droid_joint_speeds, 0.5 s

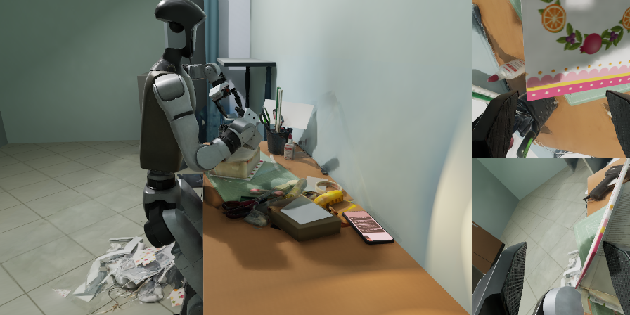R joints -29 -17 18 -18 37 66 63, 158 62 169, -31 94 -13, 76 17 -62, 53. L joints 54 78 67 -33 -6 -13 -64, 194 244 202, 45 -22 -86, -80 32 -50, 62. Camera 82 -965 430, 10 94 -32, 99 -10 0

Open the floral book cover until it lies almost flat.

[0.27, 0.08, 0.14, -0.24, -0.03, -0.29, 0.02, 0.36, 0.02, -0.04, -0.07, -0.01, 0.07, -0.03, 0.07, 0.34]
